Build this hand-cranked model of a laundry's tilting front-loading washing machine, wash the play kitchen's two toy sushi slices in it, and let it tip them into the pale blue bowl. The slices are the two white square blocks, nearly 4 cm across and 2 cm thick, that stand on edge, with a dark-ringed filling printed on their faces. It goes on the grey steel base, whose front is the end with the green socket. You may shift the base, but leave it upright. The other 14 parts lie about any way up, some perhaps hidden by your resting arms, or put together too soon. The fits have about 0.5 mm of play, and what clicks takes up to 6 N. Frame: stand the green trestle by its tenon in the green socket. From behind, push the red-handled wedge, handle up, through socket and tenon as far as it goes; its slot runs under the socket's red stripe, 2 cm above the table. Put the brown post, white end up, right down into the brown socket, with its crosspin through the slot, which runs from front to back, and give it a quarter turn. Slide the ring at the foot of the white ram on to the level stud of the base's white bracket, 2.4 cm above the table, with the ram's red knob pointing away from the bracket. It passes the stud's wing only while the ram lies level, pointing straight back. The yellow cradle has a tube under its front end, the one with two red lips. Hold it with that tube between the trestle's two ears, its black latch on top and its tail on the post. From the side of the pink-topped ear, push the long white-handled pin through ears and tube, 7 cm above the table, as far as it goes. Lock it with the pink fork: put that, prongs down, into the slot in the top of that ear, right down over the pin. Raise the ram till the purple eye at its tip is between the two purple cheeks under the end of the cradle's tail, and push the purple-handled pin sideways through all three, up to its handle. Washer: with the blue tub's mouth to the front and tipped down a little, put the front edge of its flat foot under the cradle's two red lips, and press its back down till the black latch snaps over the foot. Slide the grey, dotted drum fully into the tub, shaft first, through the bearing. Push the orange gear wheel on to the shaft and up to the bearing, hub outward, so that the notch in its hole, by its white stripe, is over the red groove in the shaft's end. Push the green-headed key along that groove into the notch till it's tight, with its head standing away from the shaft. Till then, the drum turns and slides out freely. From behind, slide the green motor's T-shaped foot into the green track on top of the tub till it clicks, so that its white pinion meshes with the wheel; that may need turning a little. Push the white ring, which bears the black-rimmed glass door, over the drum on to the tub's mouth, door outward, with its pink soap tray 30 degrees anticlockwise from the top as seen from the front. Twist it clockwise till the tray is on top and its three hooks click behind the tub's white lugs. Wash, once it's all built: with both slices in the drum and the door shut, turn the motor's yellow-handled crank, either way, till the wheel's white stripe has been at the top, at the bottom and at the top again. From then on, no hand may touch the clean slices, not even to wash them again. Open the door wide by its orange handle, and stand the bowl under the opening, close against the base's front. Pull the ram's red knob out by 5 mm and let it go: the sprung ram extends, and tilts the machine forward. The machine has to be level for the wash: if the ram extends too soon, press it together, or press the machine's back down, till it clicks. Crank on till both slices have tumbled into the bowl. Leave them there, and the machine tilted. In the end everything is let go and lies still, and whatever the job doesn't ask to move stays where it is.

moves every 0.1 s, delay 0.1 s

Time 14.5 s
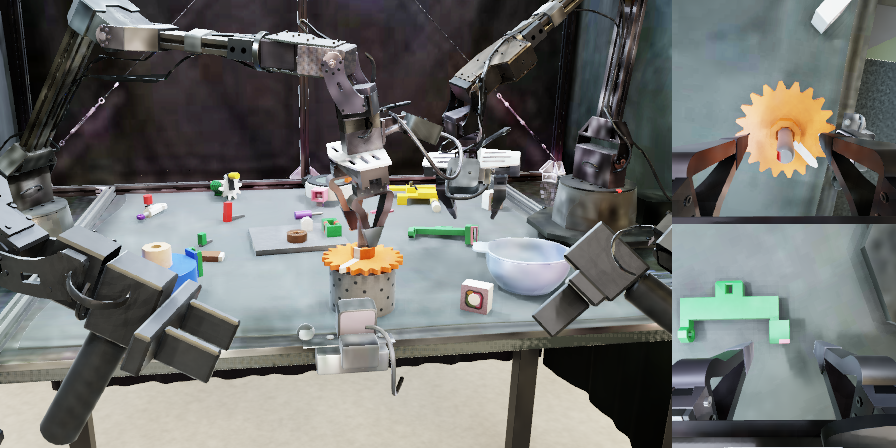C517 R557583508514596523594494467054 L509574449516599505472499596061

L500498499
hold
hold
L500500499500501500460
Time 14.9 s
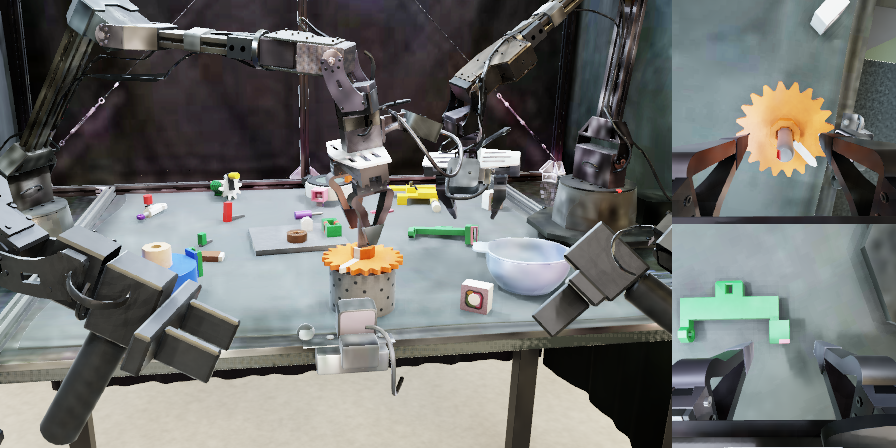C517 R557583508514596523594494467054 L509574449516599505472500596061

L500500499500501500460
L500500499500501500460
L500500499500500500472
L500500499500500500486
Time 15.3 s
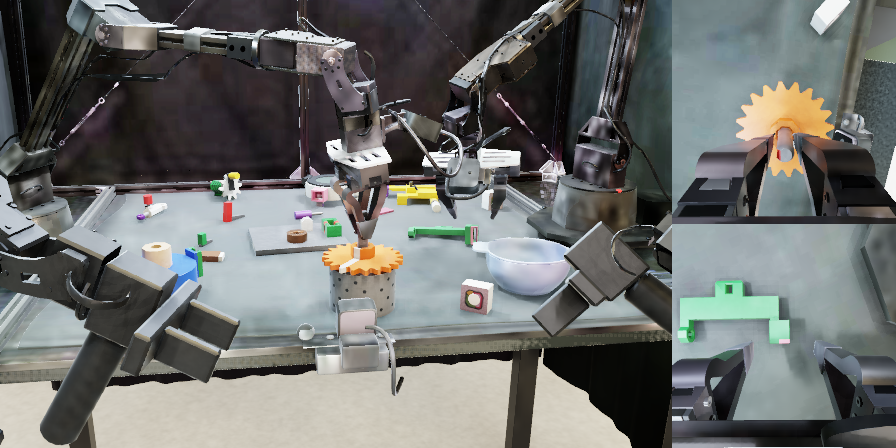C517 R557583508514596523594494467054 L509574449516599505472500596013

L500500499500501500490
L500500499500501500490
L500500499500500500490
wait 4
R501506501
R502513503500499499500
R503517505
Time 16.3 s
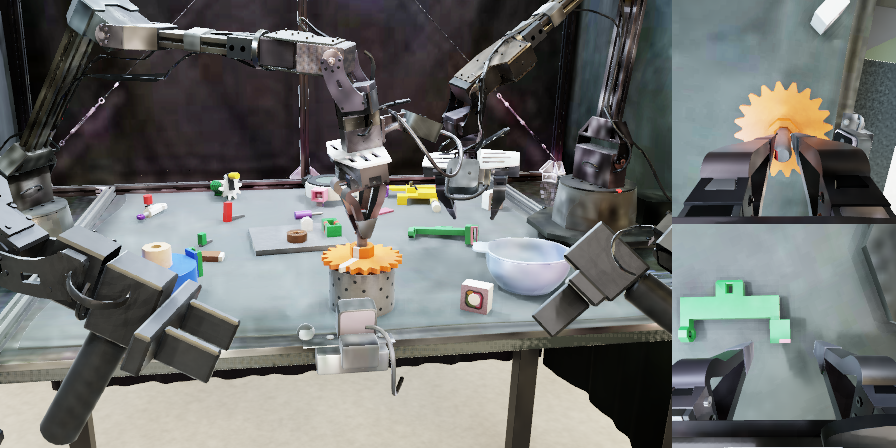C517 R557583508514596522594494467054 L509574449516599505472500596011

R503517505
R503515505
R503514505
R504512504
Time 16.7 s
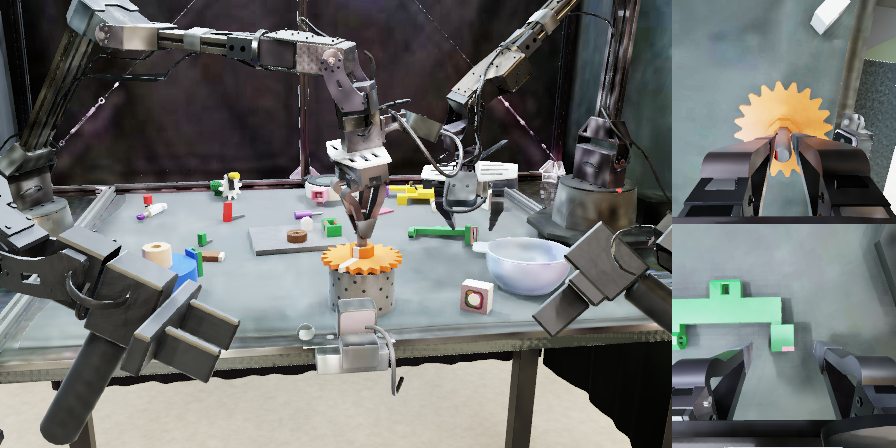C517 R557588509514596522594493467054 L509574449516599505472500596011

R504510503
R504510504
R504507503
R504506503500499500500
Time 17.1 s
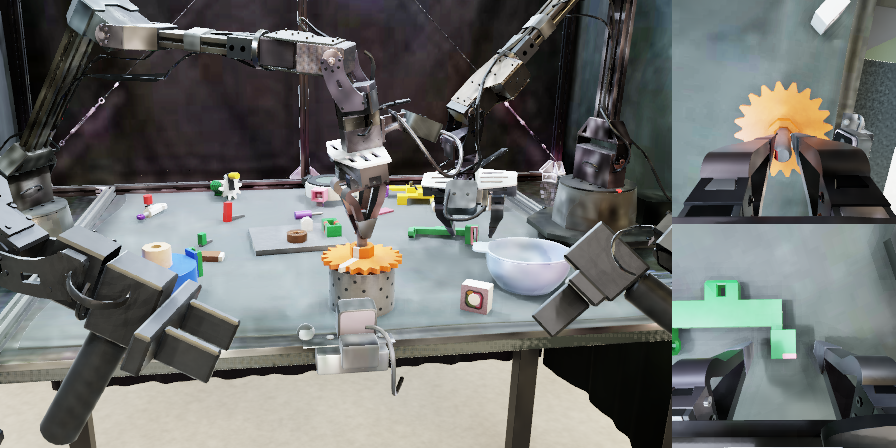C517 R557592510514596522594493468054 L509573449516599505472500596011

R504506503
R503505502
R502503501
R503502501
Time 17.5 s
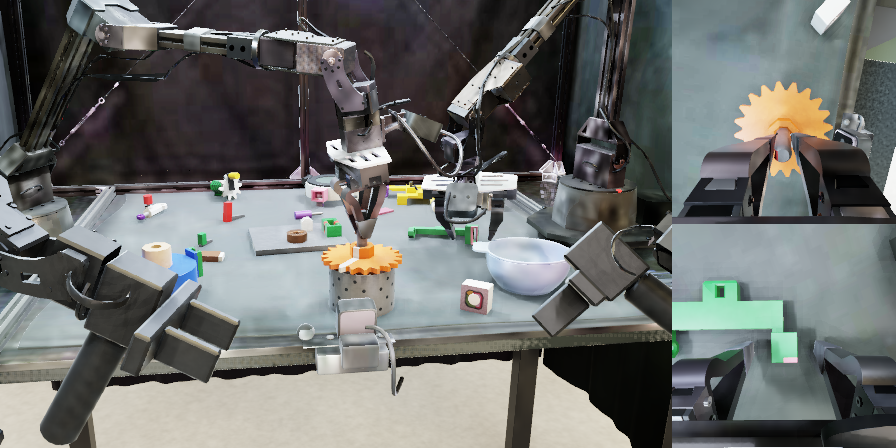C517 R557593510513597522595494468054 L509573449516599505472500596011

R502501501
R502501501
R502501501
R502501501
R502501501
R502501501
R502501501
R502501501
R502501501
R502501501
R502501501
R502501501
R502501501
R502501501
R502501501
hold
R502501501
R502501501500499500460
R501500500500499500460
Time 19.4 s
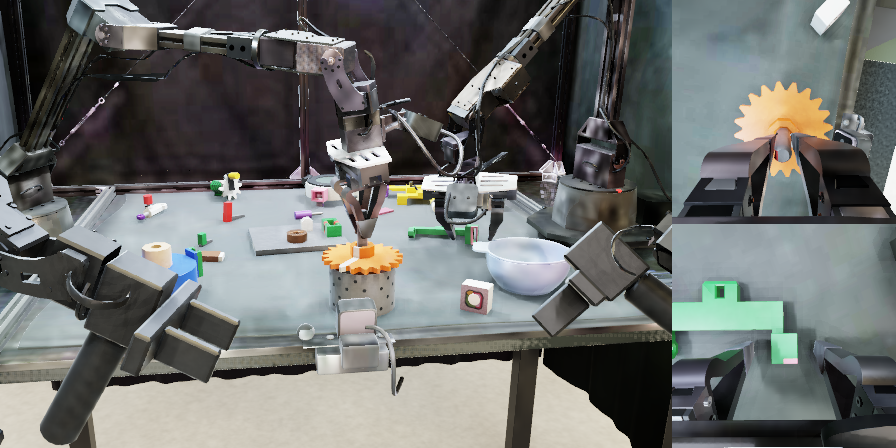C517 R558593510514597522595494469040 L509573449516599505472500596011

R500500500500500500460
R500500500500500500480
R500500500500500500481
R501500500500500500481
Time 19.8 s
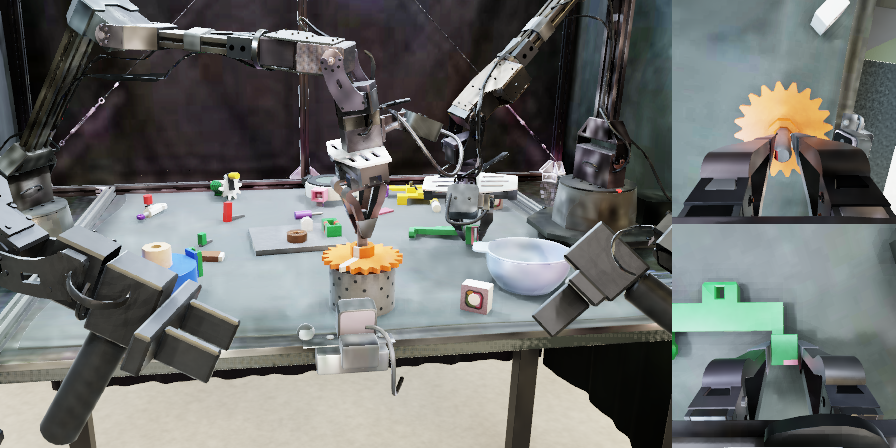C517 R558593510514597522595494469019 L509573449516599505472500596011

R501500500500500500481
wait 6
L497493500500505500490
L494486500500508500490
L490484498500515500490
L487485497500519500490
L484491497500521500490
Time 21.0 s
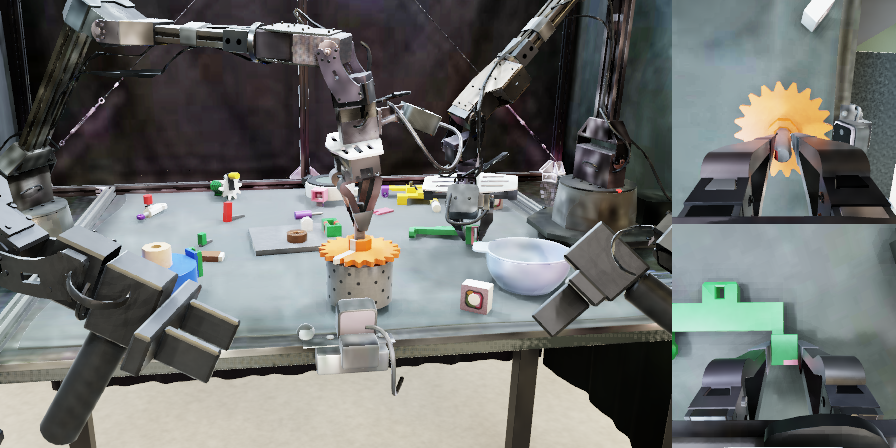C517 R558593510514597522595494469019 L507570448517599503487499599011

L483494496499522500490
L483496497499521500490
L484497498499521500490
L484499498500521500490
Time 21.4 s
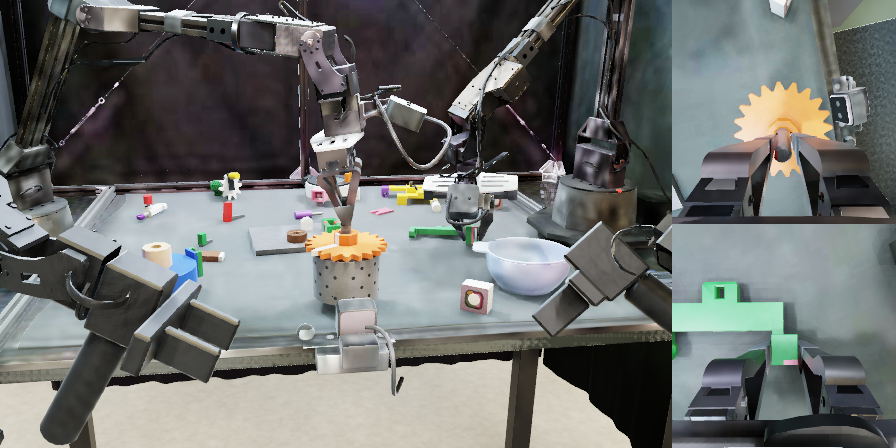C517 R558593510514597522595494469019 L503569448517599499510499599011

L483499497500521501490
L483499496500522501490
L483498497499522500490
L483500497499521500490
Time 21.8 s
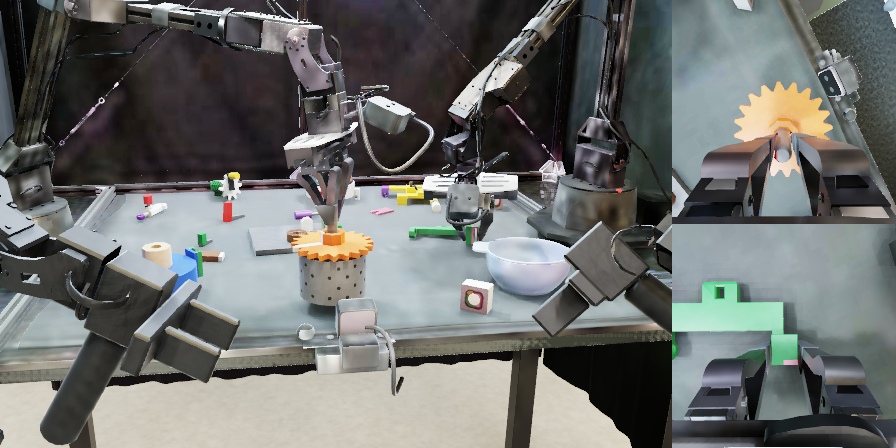C517 R558593510514597522595494469019 L498568447516599495537499593011

L483499497499521500490
L483501497500521501490
L483501497500521501490
L482502496500522501490
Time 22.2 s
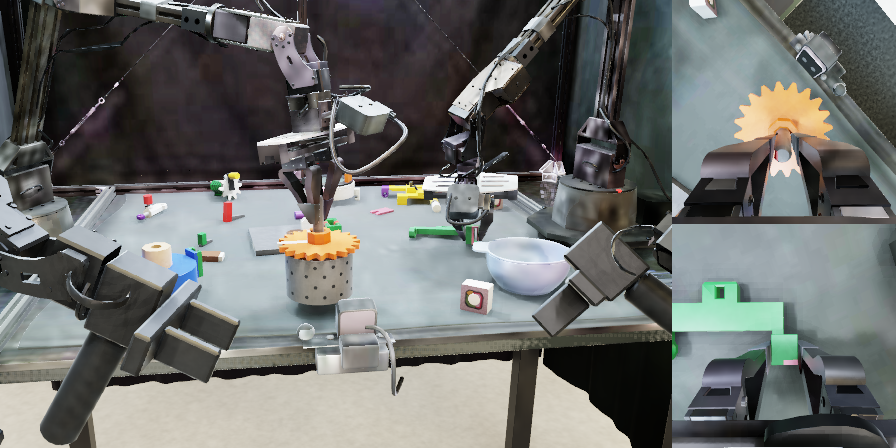C517 R558593510514597522595494469019 L494568446514599491560499580011

L482502496499522501490
L482502496499521501490
L482502497499521501490
L482503497499521502490
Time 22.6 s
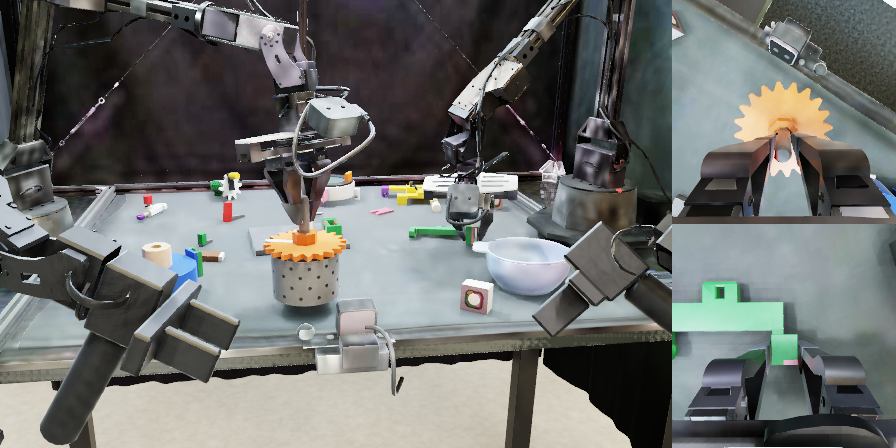C517 R558593510514597522595494469019 L489568445511599487581498558011

L482503497499521502490
L481504496500521502490
L481503496500521501490
L480505496500522502490
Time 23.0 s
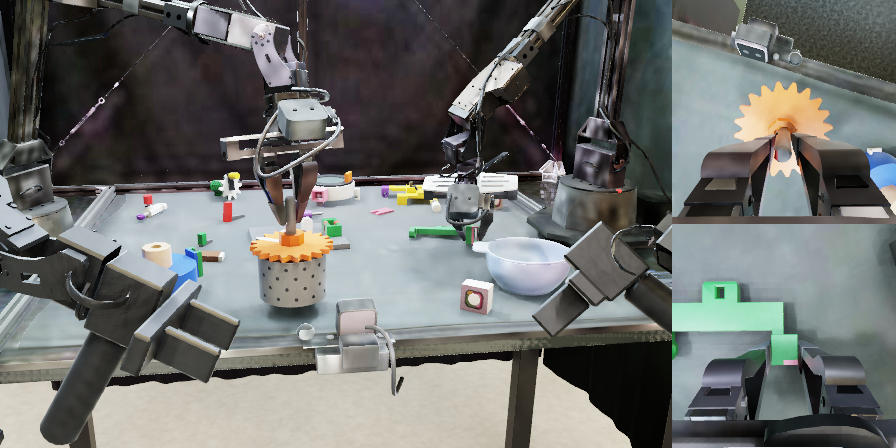C517 R558593510514597522595494469019 L485568445508599485593498538011

L480507496499522502490
L481509497499520503490
L482510497499519502490
L486512498500512503490
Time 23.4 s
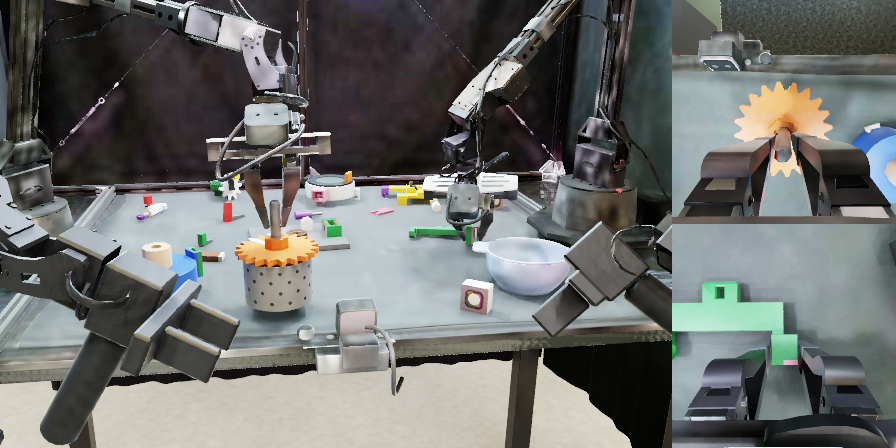C517 R558593510514597522595494469019 L480569444503599484600498509011

L490513498500506503490
L492514499500503503490
L493513499500502503490
L493513499500502503490
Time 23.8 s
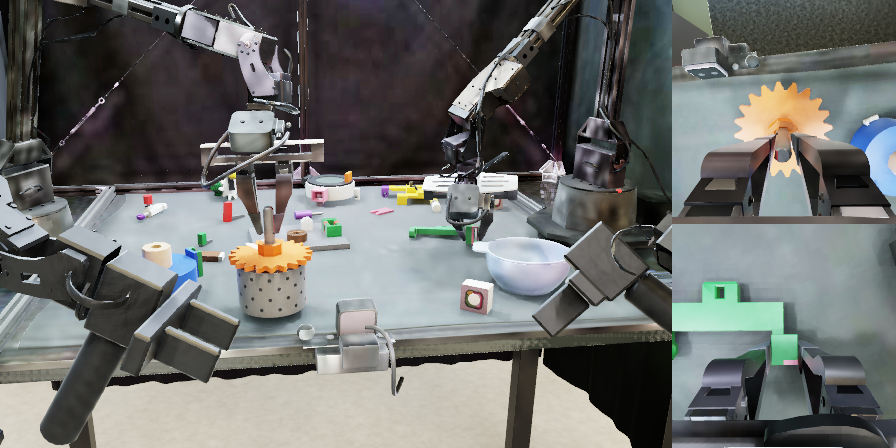C517 R558593510514597522595494469019 L478571443502599484600498504011

L494513499500501503490
L494513499500501503490
L494513500500501503490
L494510499
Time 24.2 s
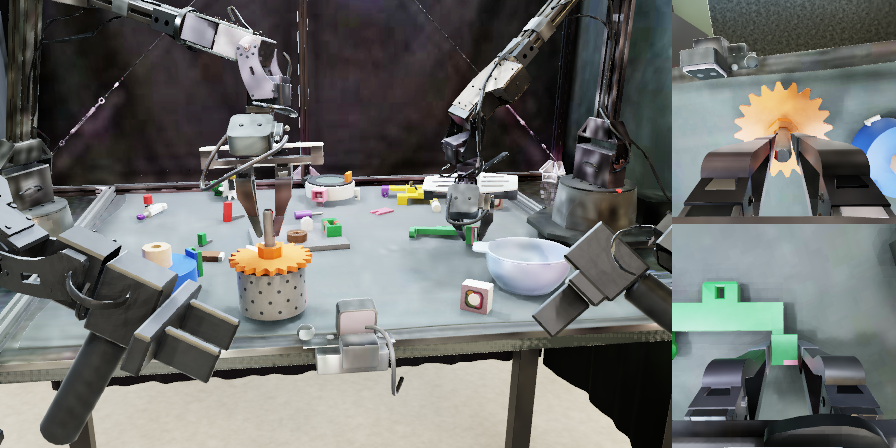C517 R558593510514597522595494469019 L478571443503599484600498503011

L494508500499500502490
L494507499
L494507499
L494506499
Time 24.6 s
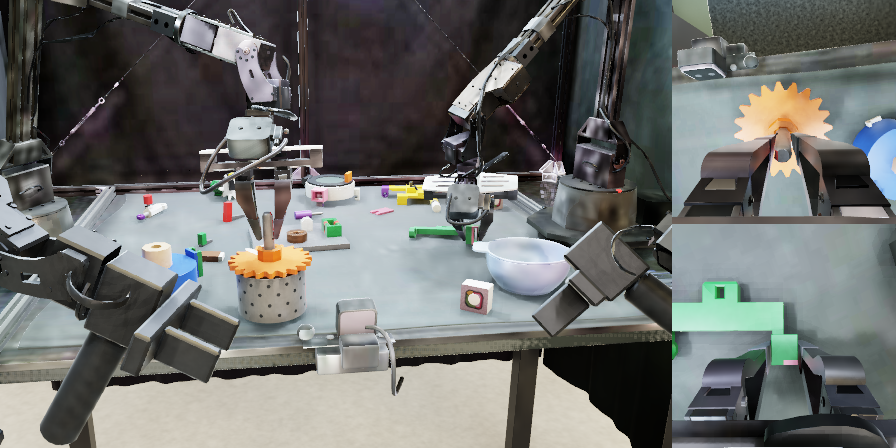C517 R558593510514597522595494469019 L478572443503599484600498504011

L494506500
L495505500
L495505499
L494505500
L495505500
L495505500
L494505500
L494505500
L494505500
L495505499
L495505499
L494505500500501503516
L495505499500501503516
L495505500500501502513
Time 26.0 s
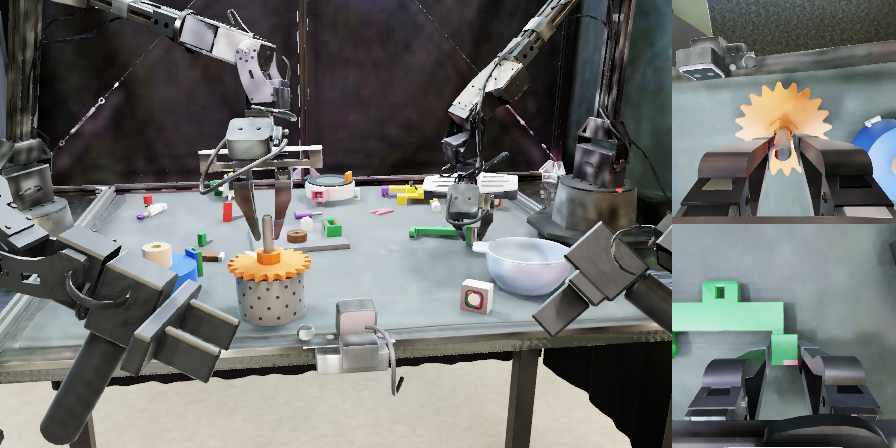C517 R558593510514597522595494469019 L478572443502599484600498504018

L496505499
L496505499
L496505500
L495505499
L496505500
L496505499
L496505500
L496505500
L496505499
L496505500
L496505500
L496505500
L496505500
L496505500
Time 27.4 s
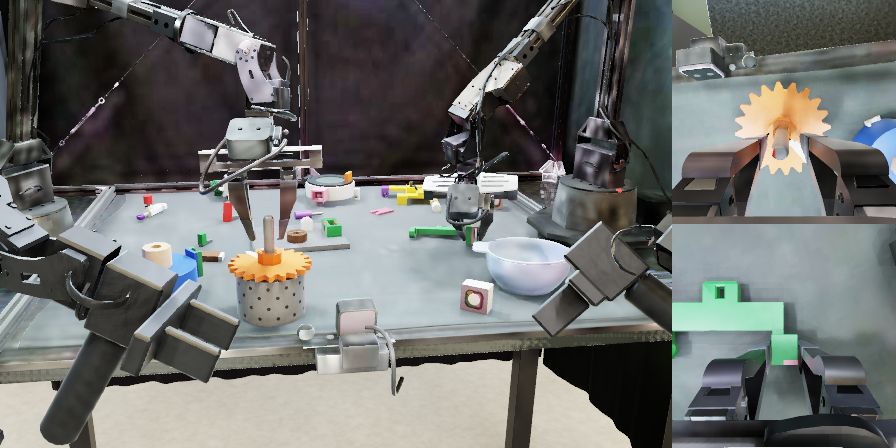C517 R558593510514597522595494469019 L478572443502599484600498503026

L496505500
L497504500
L496505500
L496504500
L497504500
L497504499
L497504500
L497504500
L497504500
L497504500
L497504499
L498503500
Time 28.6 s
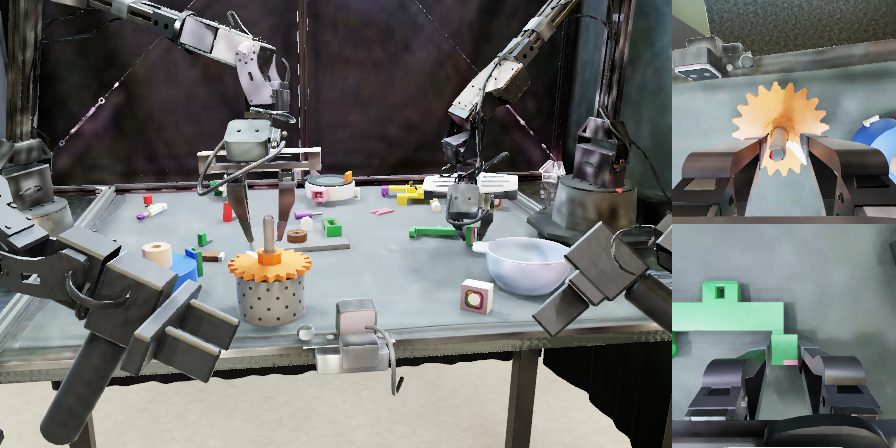C517 R558593510514597522595494469019 L477573443502599483600499503026

L499502500
L499502500
L499502500
L499502500
R497486500500500501490 L500487500500500501519
R495472499500500503490 L500474499500500500519
R490470498498503508490 L501461502500498499510
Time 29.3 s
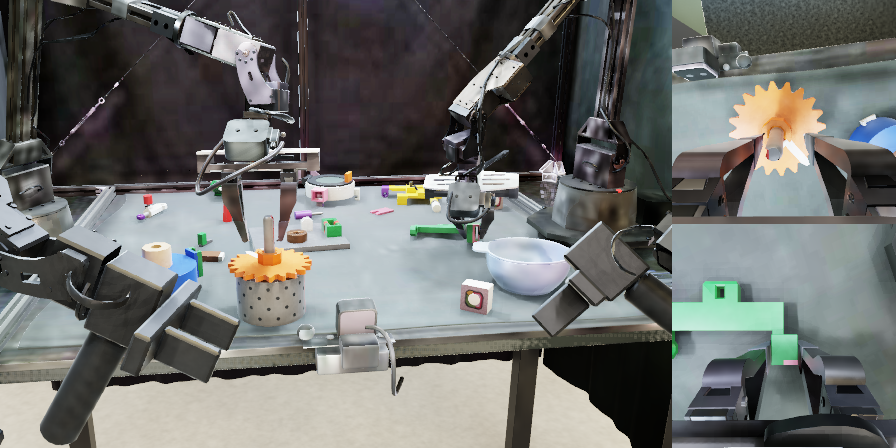C517 R558590511514596523595494468019 L476571443499599484600501502043

R485475497496505513490 L502454504500496498500
R487483498496505511490 L502463504500496498500
R484488499495506513490 L498478513501489498500
R482491499494508516490 L495490523503483498500
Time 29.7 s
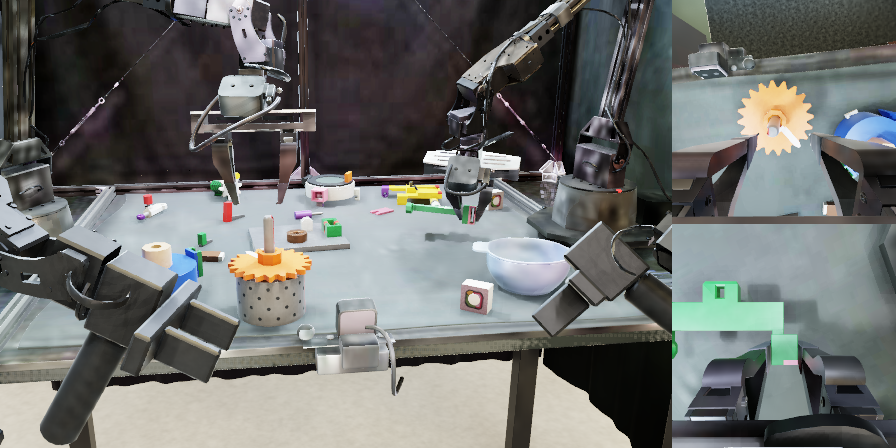C517 R555583510502598518593505464019 L475559444502599484600500507044

R479492498493510519490 L494496531504479498500
R479492499493510518490 L493500533504478498500
R477492499493510518490 L493501533504478498500
R477492500493510518490 L493501533504478497500
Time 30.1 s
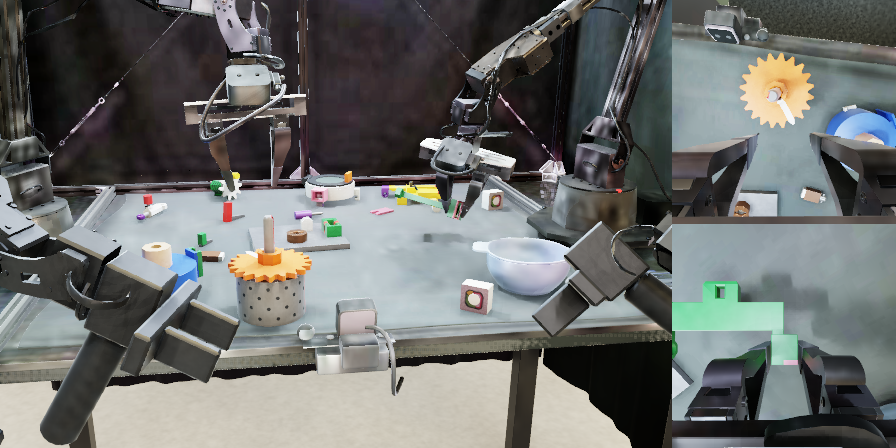C517 R549581509485598512587519454019 L473558453507599489596497529044

R477492499492510518490 L493502533503478497500
R476491499491511517490 L493503533503478496500
R475490499491511517490 L493506533503478496500
R475490499490511517490 L493508533503478497500
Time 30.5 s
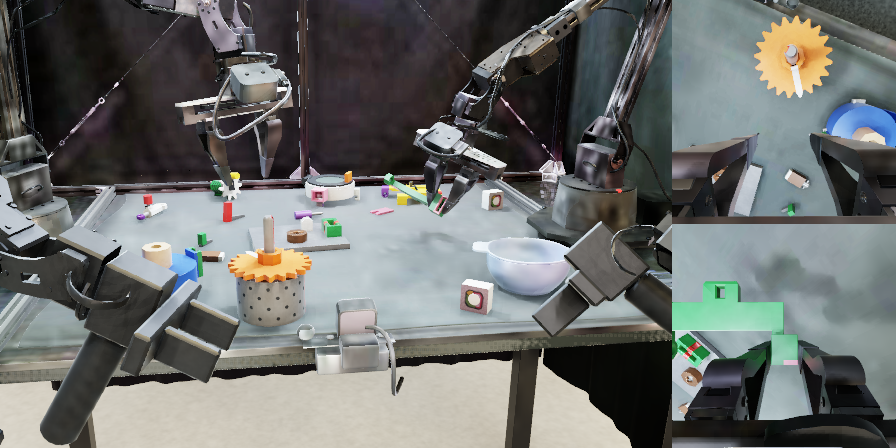C517 R540578508464593505574531440019 L469558464514599495583491555044

R474492500490510516490 L493510533502479496500
R474493500490510515490 L492511534502479496500
R473491501489510515490 L493512534502479496500
R473489501489510515490 L493512534502478496500
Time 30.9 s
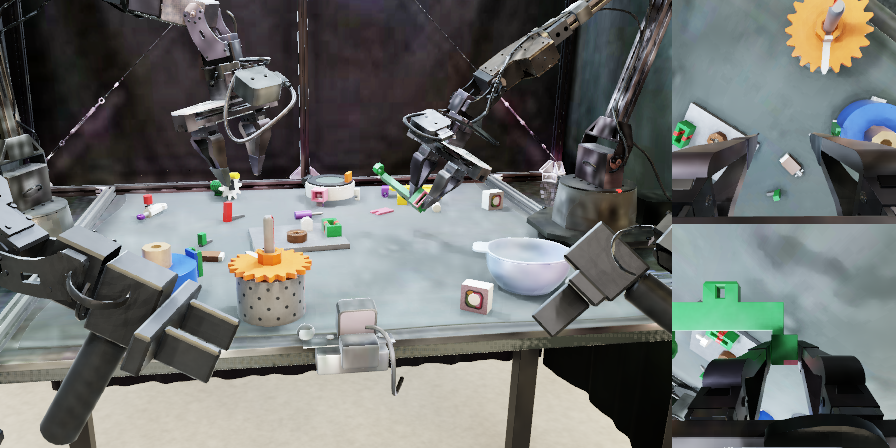C517 R533576508450587500561536430019 L466560473519598501568486572044

R472488502488511515490 L493513533501478495500
R471488502488511515490 L492513533501479495500
R471489502487510514490 L492514533501479495500
R471489501487509514490 L492514533501478495500
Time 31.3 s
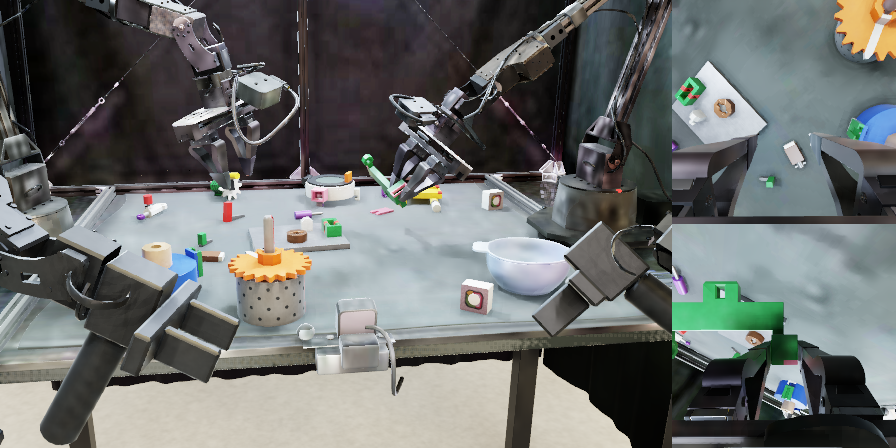C517 R523572508434575496544534417019 L463564485526596507543482588044

R470489500485508514490 L492514533501479495500
R469488498484508515490 L492514533501479495500
R469487497483507514490 L492514533500479495500
R469486496483505514490 L492514532500479495500
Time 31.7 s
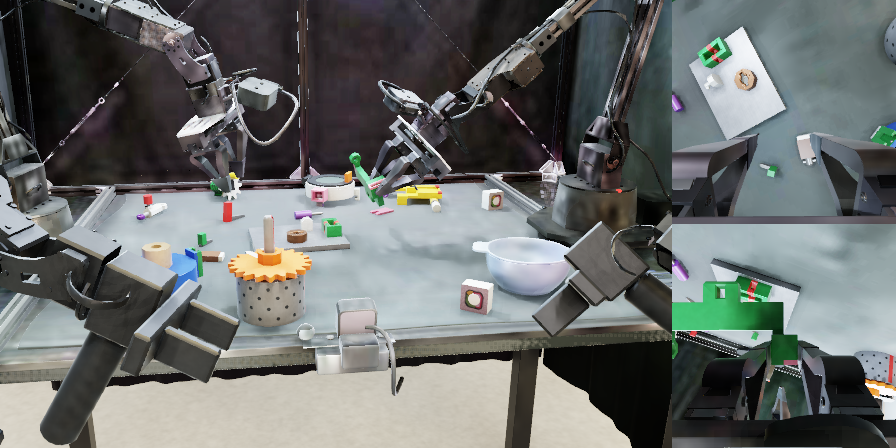C517 R515570508424564491531524408019 L460567494530595513521480596044

R469484496484503515490 L492514532500479495500
R468482496484503515490 L492514532500479495500
R469483497484504514490 L491515533499479495500
R470485498484504514490 L491515533499479495500
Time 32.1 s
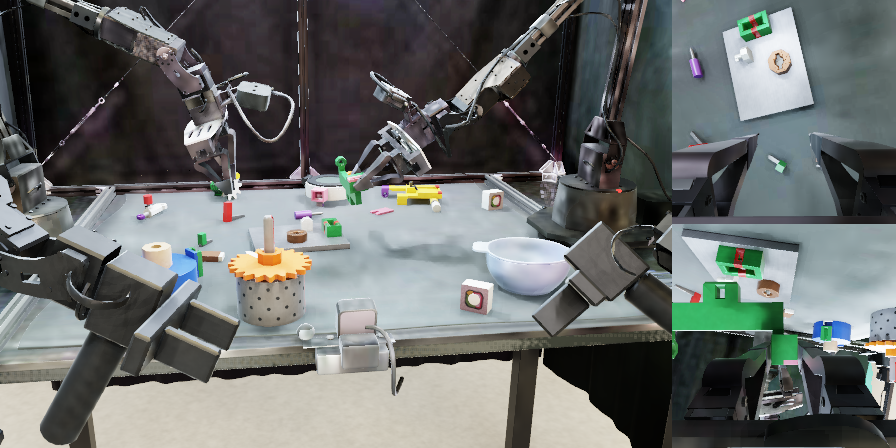C517 R505567506414548484523508403019 L457571505533592521491481598044

R479495500489503510490 L490517533499479496500
R486503501493502506490 L489519531499480497500
R491505502496502504490 L490517532499480496500
R493504502498501503490 L489517532499480496500
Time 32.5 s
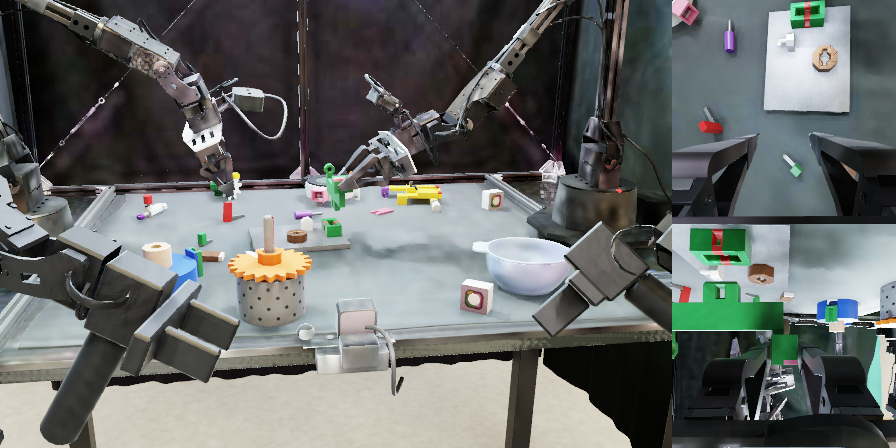C517 R501569505411541482520500402019 L455574514534590527469484594044

R495502502 L489516532498480495500
R496501503 L489517532498480496500
R496498503 L490516530498480496500
R495495502 L489516529498481496500
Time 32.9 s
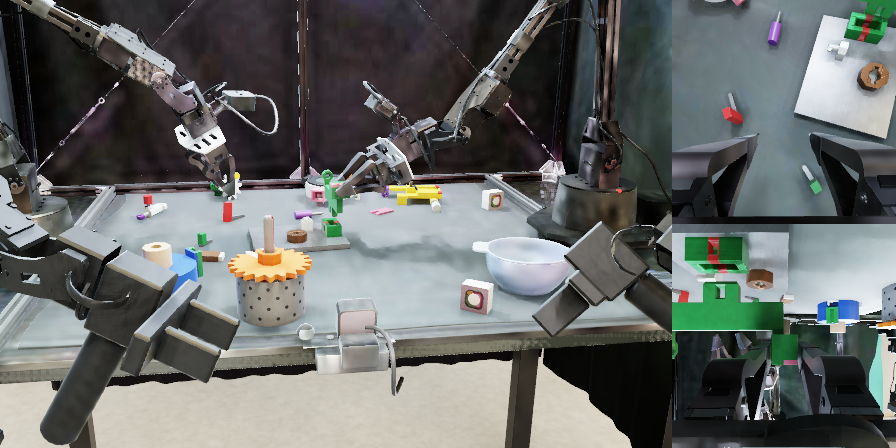C517 R501571505410540481520499402019 L451578525535587534443491582044

R496494503 L492513519499488498500
R496495503 L492513517499490499500
R495494503 L493513516498490499500
R496494502 L493512515498491500500
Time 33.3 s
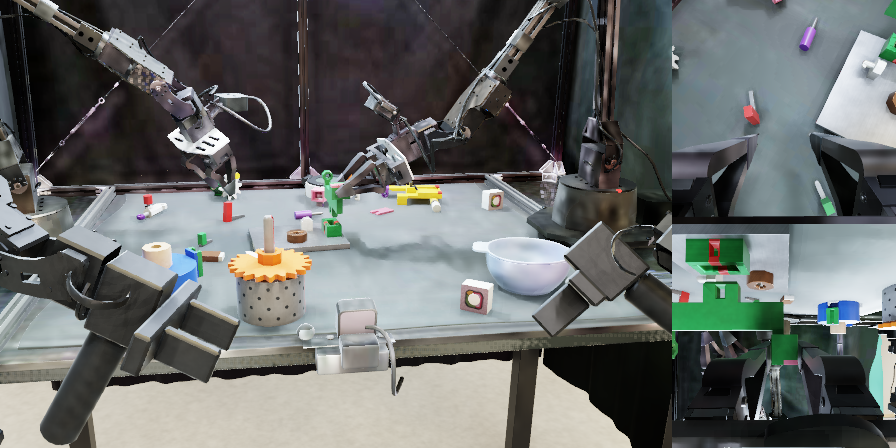C517 R501571505410540481520499402019 L450579531535586537433496574044

R496494502 L493512513499492500500
R496495503 L494512511499493500500
R496494503 L494512511499494501500
R496494502 L495510508499496501500
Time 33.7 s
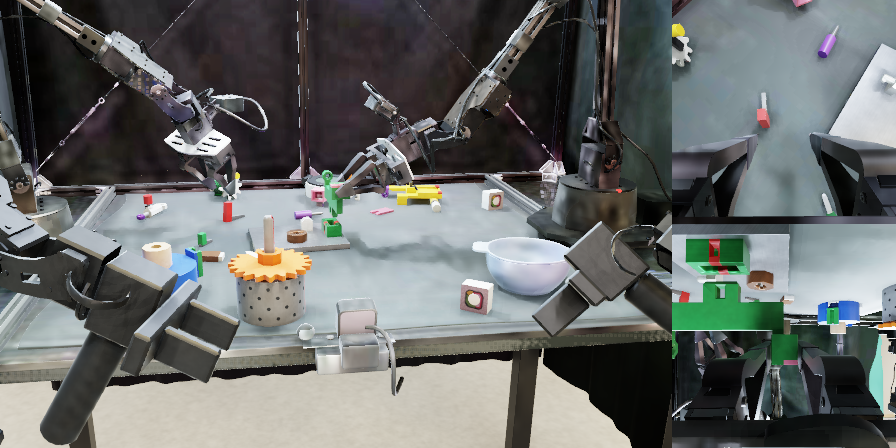C517 R501571505410540481520499402019 L449581535534585539425499567044

R495494502500501503490 L494510508499495501500
R496494502 L494510508498495501500
R496494502 L494510508498495502500
R496495501 L495510506499496502500
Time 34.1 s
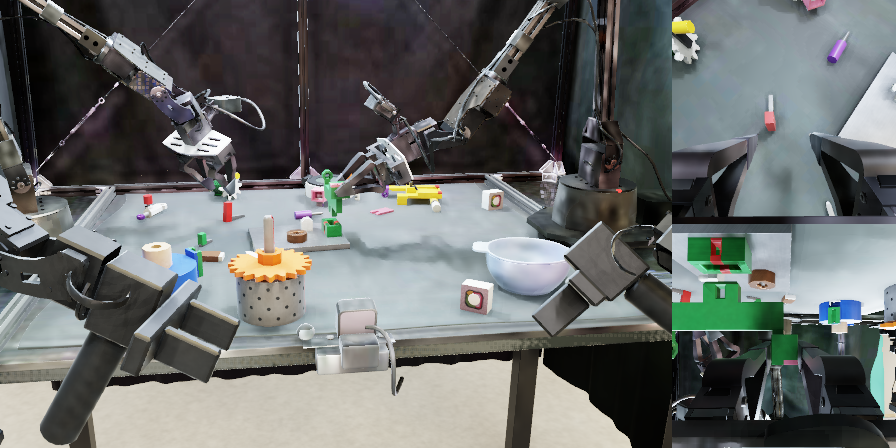C517 R500571506410540482519499402019 L448581537534585540423501564044

R496495501 L496509506499496501500
R496495501 L497508505
R496495501 L496508504
R496495501 L497507502
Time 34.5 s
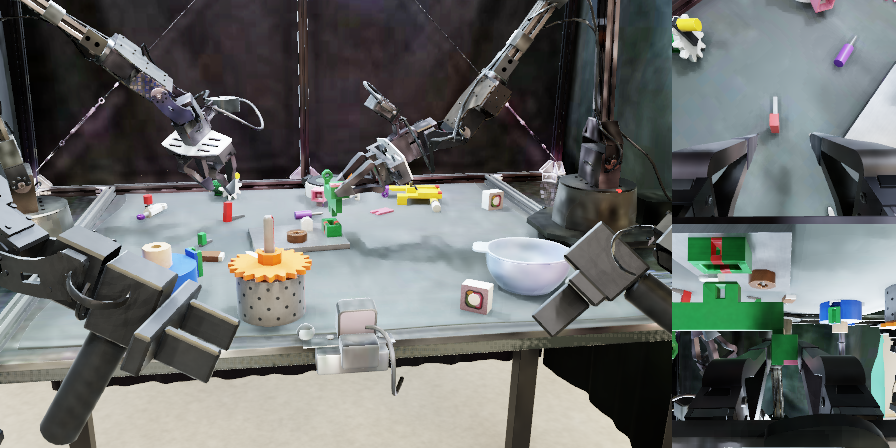C517 R500571506410540482519499402019 L448581538534585541421502561044

R496495501 L496508502
R496495501 L496508502
R497495500 L497508502
R496495501 L497508502
R496494501 L496508502
R497496501 L496508502
R496495501 L497508502
R496495501 L497508502
R496495501 L497508502
R497496501 L497508502
R496495500 L497507502
R497496500 L498505501
R497496501 L498503501
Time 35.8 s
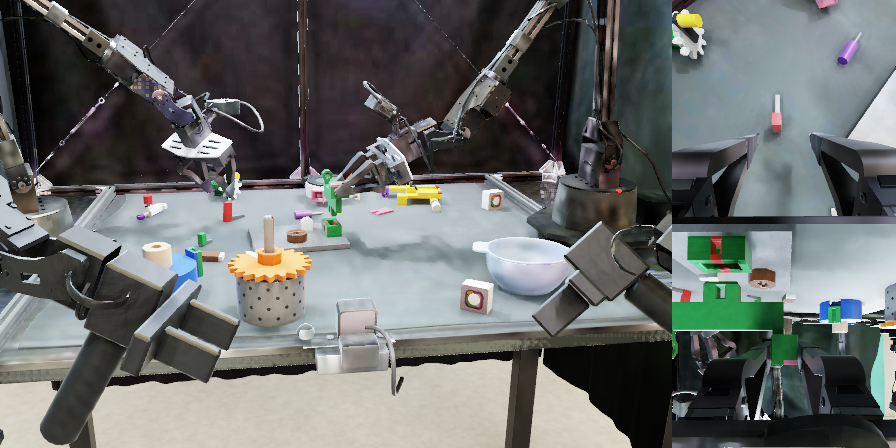C517 R500570506410539482519500402019 L447583538532585541420501561044

R497496501 L498503500
R497496501 L498503500
R497496500 L498503500
R497496501 L498503500
R497496501 L498503500
R497496500 L499502501
R497496500
R497496501
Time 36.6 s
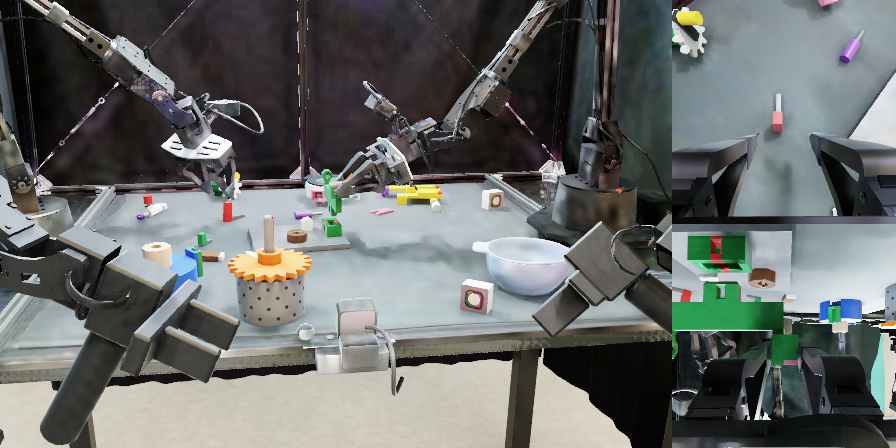C517 R500570506410539482519500402019 L447583539532586541420501560044

R497496501
R497496500
R497496501
R497496501
R497496500
R497496501
R497496501
R497496500
R497497500
R497497500
R497496501
R497496501
R497496501
R497496501
R497496501
R497496501
R497496500
R497496501
R497496501
R497496501
R497496501
R497496500
R497496501
R497496501
R497496501
R497499501
R496502500500499500490
R496502500
R496501501501499501490
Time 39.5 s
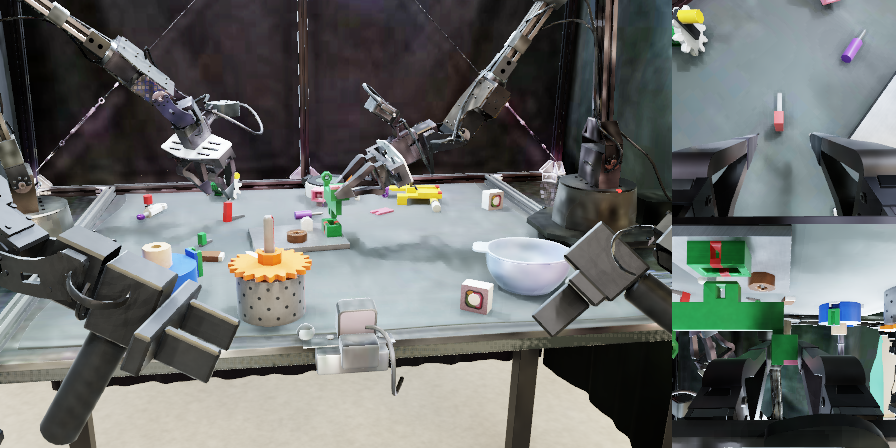C517 R500572506410540481520500402019 L447583539531586541420501560044

R496500502
R496498502
R496495502
R496495502
